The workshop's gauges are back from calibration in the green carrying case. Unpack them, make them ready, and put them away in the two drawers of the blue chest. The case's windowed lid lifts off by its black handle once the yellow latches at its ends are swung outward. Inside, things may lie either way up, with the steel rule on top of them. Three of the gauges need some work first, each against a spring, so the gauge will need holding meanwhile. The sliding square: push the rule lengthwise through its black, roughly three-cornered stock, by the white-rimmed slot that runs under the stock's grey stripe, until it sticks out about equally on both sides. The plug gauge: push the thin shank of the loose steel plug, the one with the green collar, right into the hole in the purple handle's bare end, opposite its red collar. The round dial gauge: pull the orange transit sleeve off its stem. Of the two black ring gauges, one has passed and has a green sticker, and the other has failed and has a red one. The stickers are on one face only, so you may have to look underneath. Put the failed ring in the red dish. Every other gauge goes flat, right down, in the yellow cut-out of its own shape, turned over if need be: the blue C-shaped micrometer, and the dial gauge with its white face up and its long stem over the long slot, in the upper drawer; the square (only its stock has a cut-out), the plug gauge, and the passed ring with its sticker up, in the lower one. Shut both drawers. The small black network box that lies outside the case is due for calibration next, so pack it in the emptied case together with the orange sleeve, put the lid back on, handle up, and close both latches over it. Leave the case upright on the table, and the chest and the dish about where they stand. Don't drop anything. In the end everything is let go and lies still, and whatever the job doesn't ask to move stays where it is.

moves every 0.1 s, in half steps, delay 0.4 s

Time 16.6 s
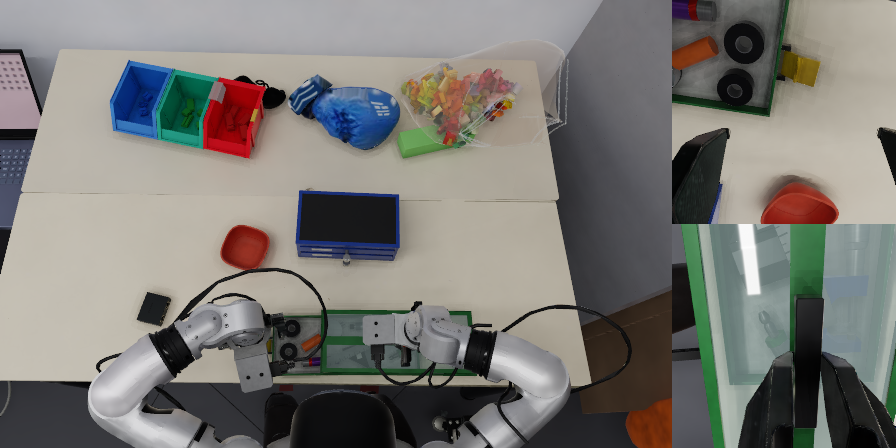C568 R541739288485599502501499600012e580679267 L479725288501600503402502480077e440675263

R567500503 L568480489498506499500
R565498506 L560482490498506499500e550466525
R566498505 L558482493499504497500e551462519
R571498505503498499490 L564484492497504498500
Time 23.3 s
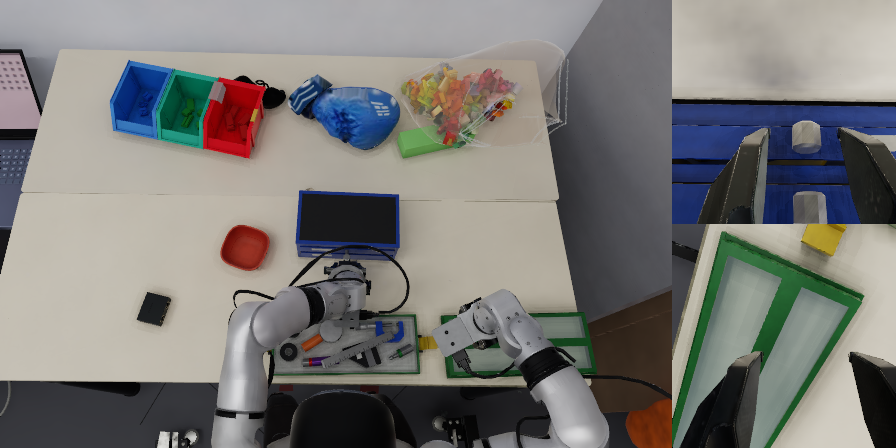C568 R572733291499600500457500590044e587676252 L517747328503584554400503501034e483682286

R489492508504494497500 L499500506
R493492508505494498500 L499500506
R492494510504494500500 L499500506
R492492510504494500500 L500498504
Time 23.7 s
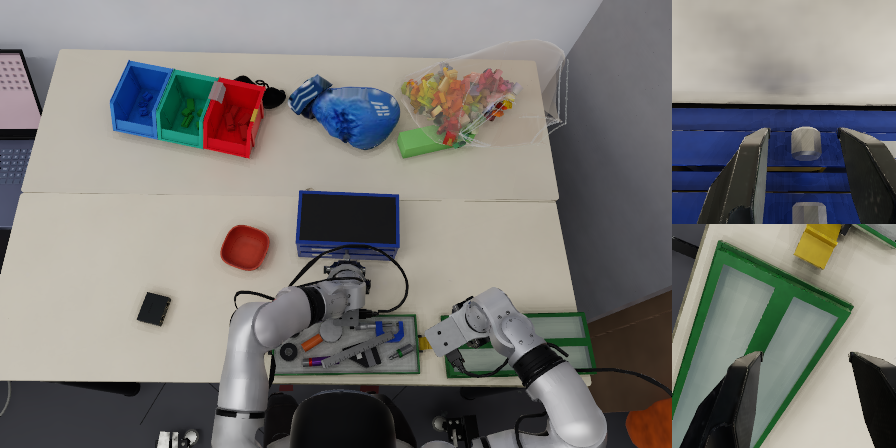C568 R569732291500600500453500588044e587675253 L517748329503584554400503501034e484683286

R495492509 L498498503502502501467
R496494507 L498498503502502501467
R498498503 L498498503503502502481
L501498503503504499488
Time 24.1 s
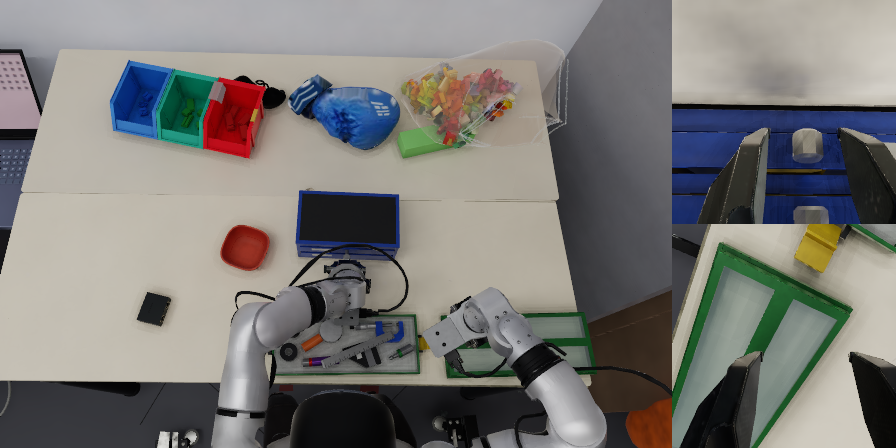C568 R568732291501600500453500588044e587675253 L517748329503584554400503501034e484683286

L501498503503502499488
L501498503503502499487
L501498503
L501498503
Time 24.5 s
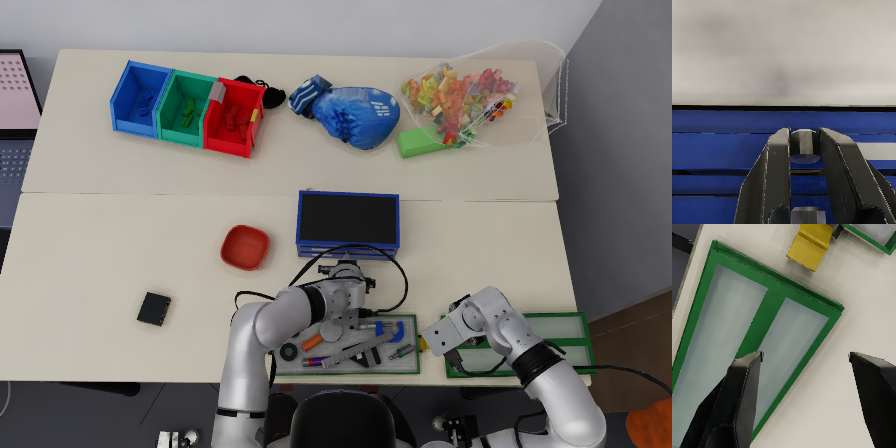C568 R568731292501600502451499587044e587675254 L517748329503584554400502502014e484683286

hold
hold
hold
hold
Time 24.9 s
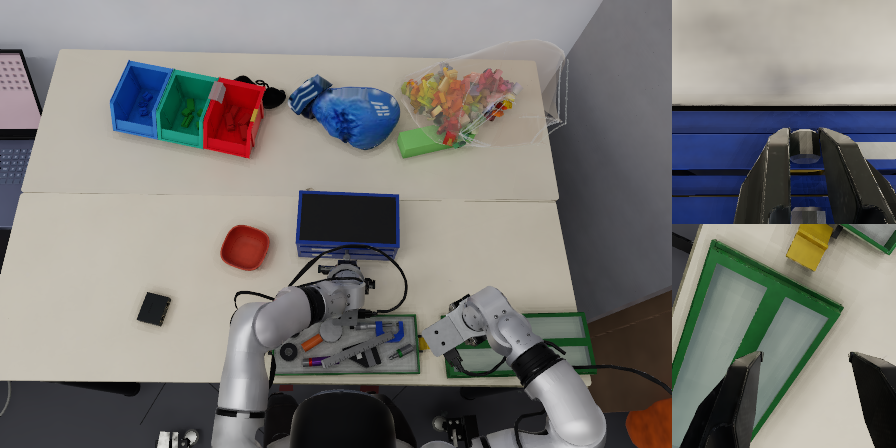C568 R568731292501600502451499587044e587675254 L517748329503584555400502503014e484683286

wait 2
L501498489
L500500475
L500500447
L499500428
L499500415
L498500412
L499502410
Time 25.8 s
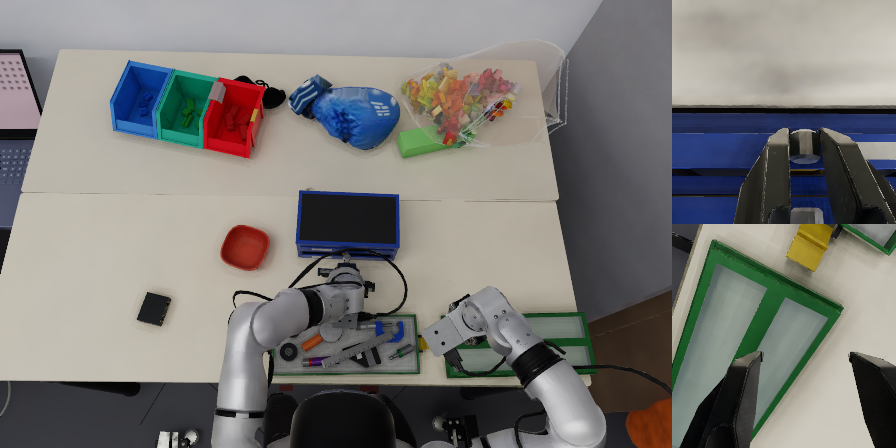C568 R568731292501600502451499587044e587675254 L517748326504583556400503503014e482682286

L498502412
L498502430
L498502446
L500502468
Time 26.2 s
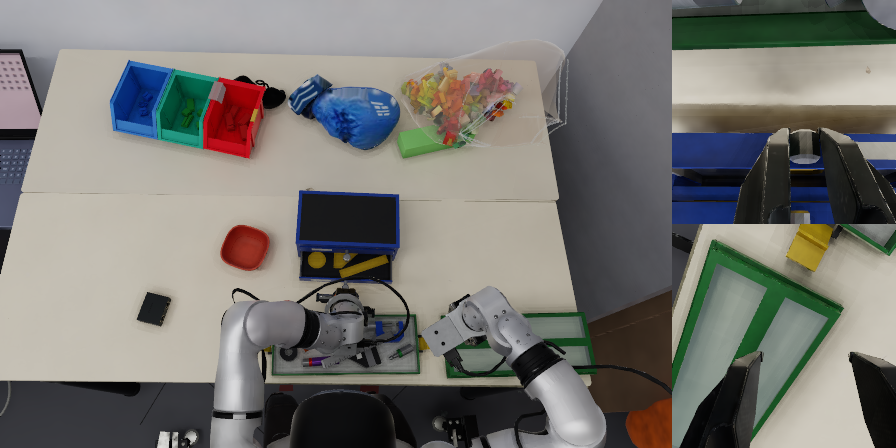C568 R568731292501600502451499587044e587675254 L516748314504583556400503503014e481681286

L501500482
L501500489496502500521
L501502489495502502521
L500502491496502503517
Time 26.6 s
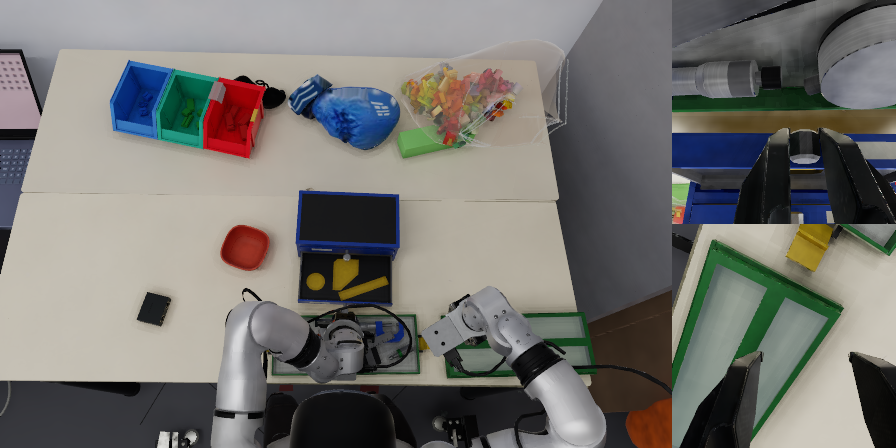C568 R568731292501600502451499587044e587675254 L516748304503582556400503502014e482682286

L499504490
L498502492
L498502495
hold
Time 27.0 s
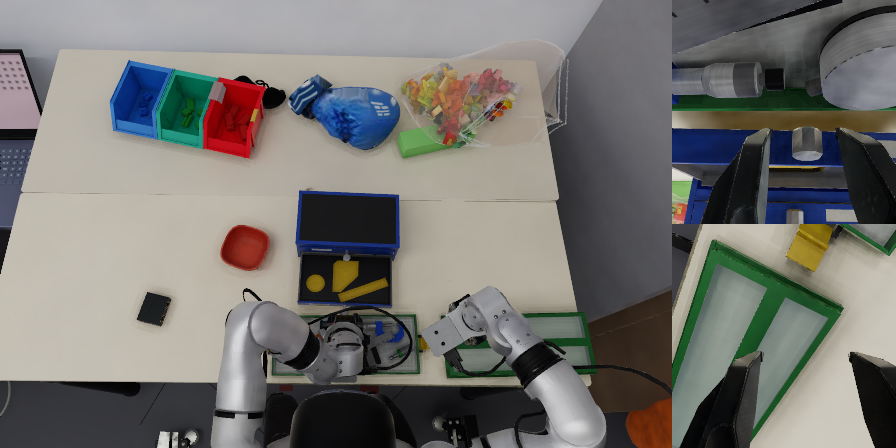C568 R568731292501600502451499587044e587675254 L516748304504583556400504502033e482682286

L498486492
L499472486
L498456492489500499540
L499450502479498500540
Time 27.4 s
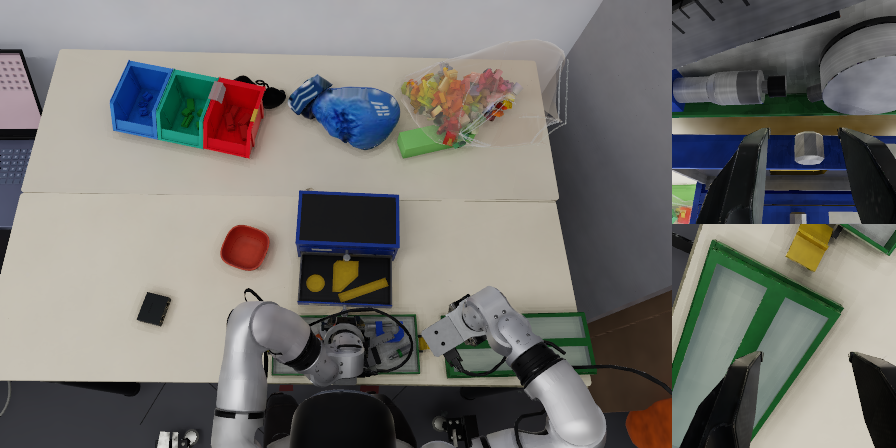C568 R568731292501600502451499587044e587675254 L516748303504583556400503503034e483681286

L500450516467500502534
L506454522458502502514
L506454531453500499505e472484493
L508454532451502498500
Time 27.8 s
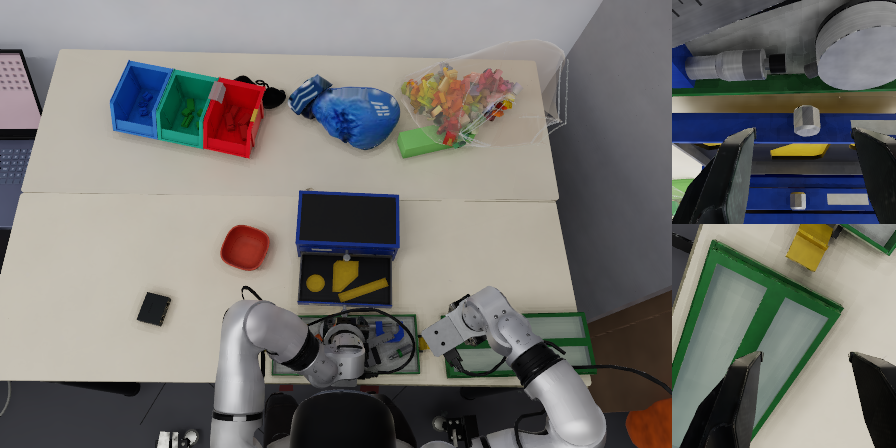C568 R568731292501600502451499587044e587675254 L516743302504584554400503503057e481677285

L506450535451500498500
L505448537453500499500
L506464522468500496500
L505478512484500496500
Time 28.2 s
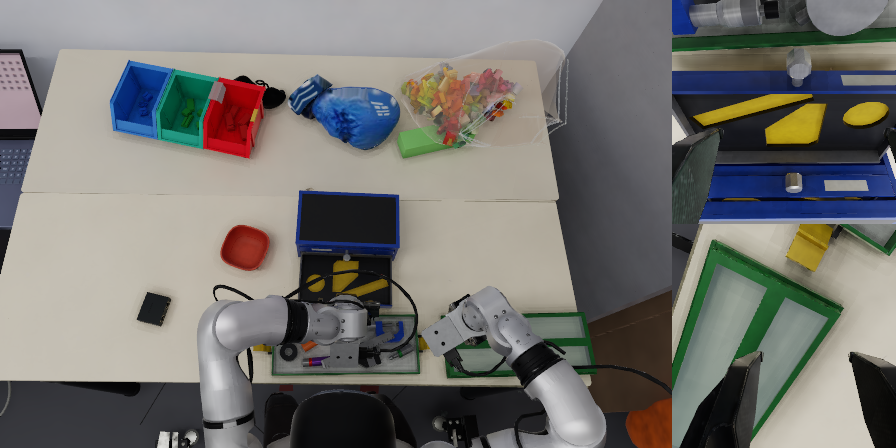C568 R568731292501600502451499587044e587675254 L516734307502595530400501503081e476672284

L498490503495498497500
L501496503
hold
hold
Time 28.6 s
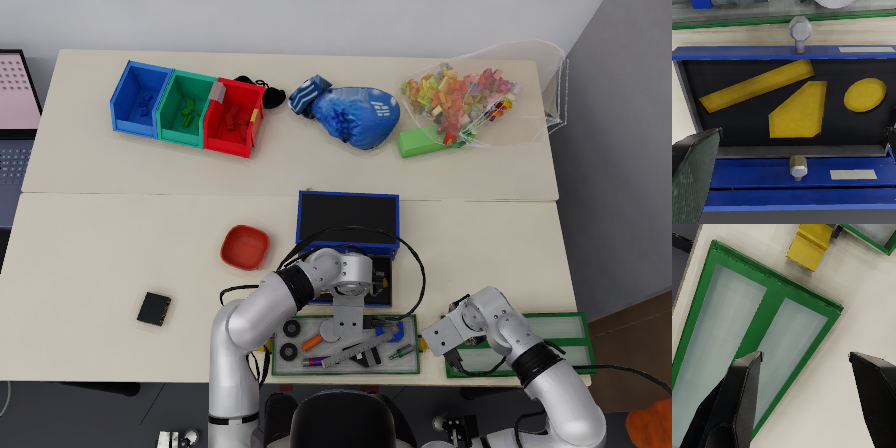C568 R568731292501600502451499587044e587675254 L516728312501599511400501503081e479674284

hold
hold
hold
hold
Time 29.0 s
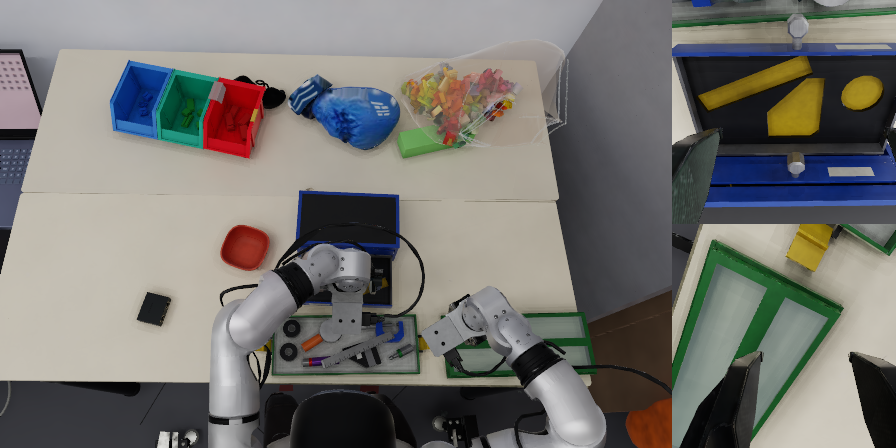C568 R568731292501600502451499587044e587675254 L516727312502600510400501502081e480674284

L493504492500508500463
L487508486499514502463
L473516474498528503476
L463522468500538504495
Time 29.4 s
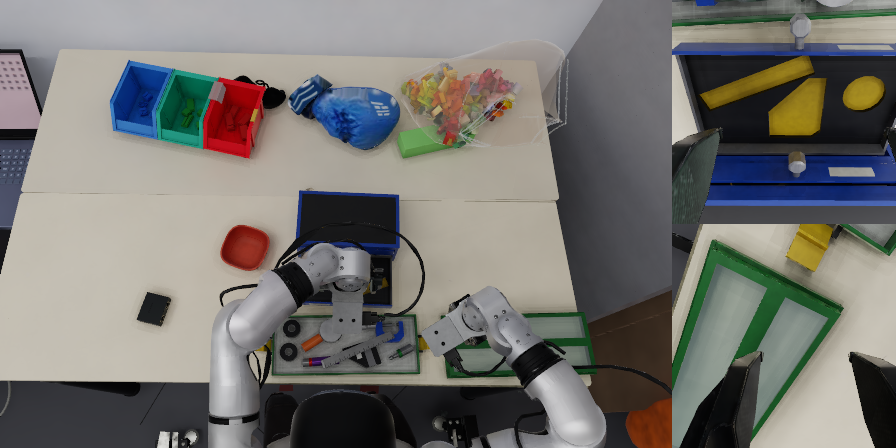C568 R568731292501600502451499587044e587675254 L516727312502600509400502502081e479674284

L454526463499546506500
L454528459499548506500
L457530458499548506500
L455528457499548506500
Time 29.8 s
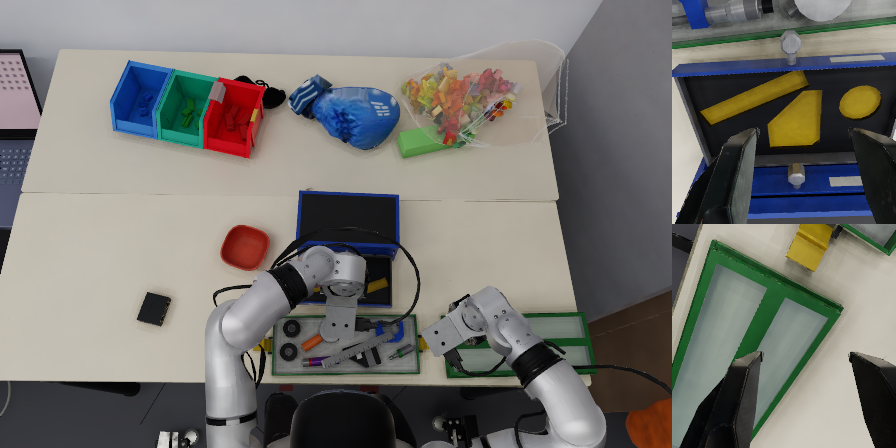C568 R568731292501600502451499587044e587675254 L514729309503600507401502511045e476673284

L460526457497550505500
L459524459498550503500
L459526459498548503500
L458526461498548503500
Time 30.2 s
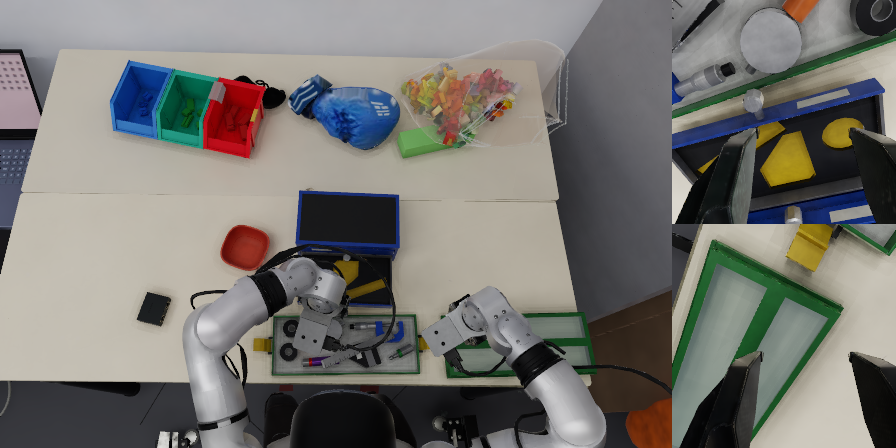C568 R568731292501600502451499587044e587675254 L505734301502600505408500539045e468674283

L461522463499546502500
L466518467501542503500
L472516473501536503500
L485510482502524501500
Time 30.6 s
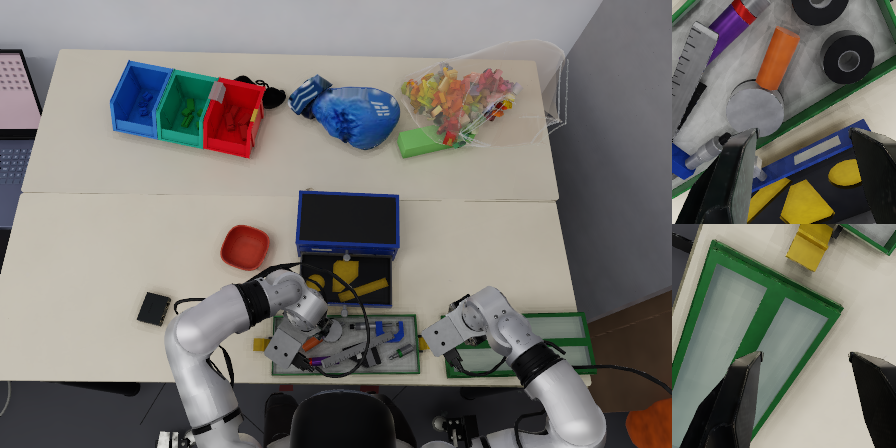C568 R568731292501600502451499587044e587675254 L498738294502600501421501562045e461676282

L486508488502518501500
L488508489500516500500
L487510486499518502500
L486508488500516500500
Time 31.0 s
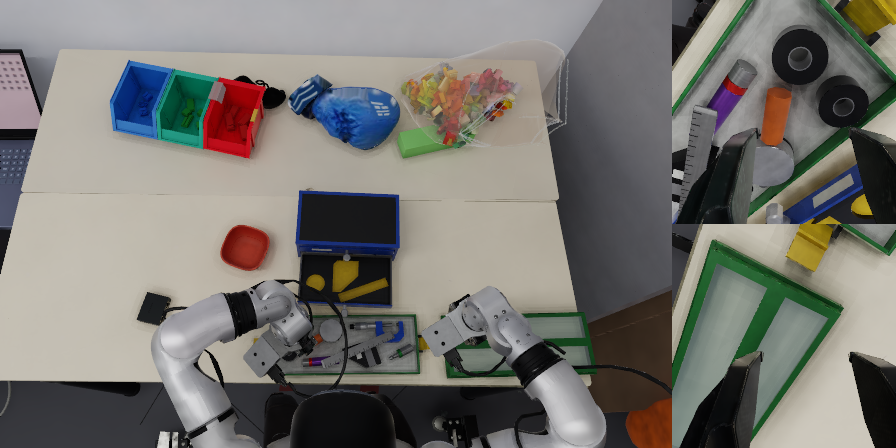C568 R568731292501600502451499587044e587675254 L493741289501600500435501576045e457679280

L486508488500516500500e487516495
L486508488500514500500
L490506490502514501500
L493502496503510502500
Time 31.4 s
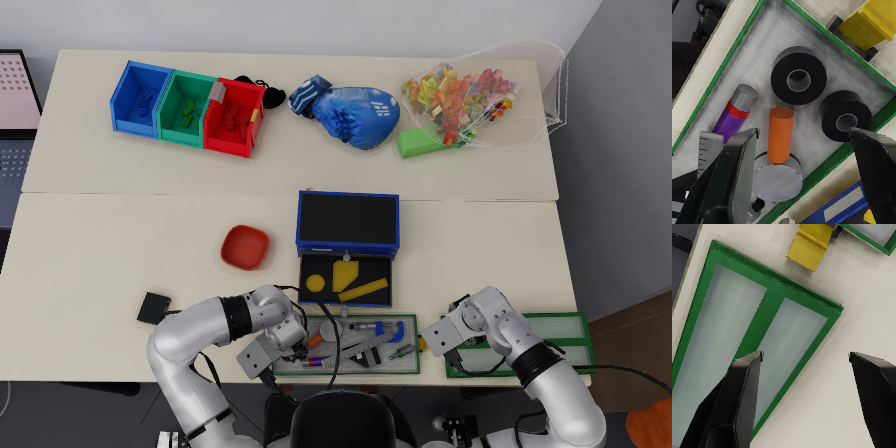C568 R568731292501600502451499587044e587675254 L491742287502600500441501581045e455680279

L496502495502508501500
L497502496
hold
L499502497
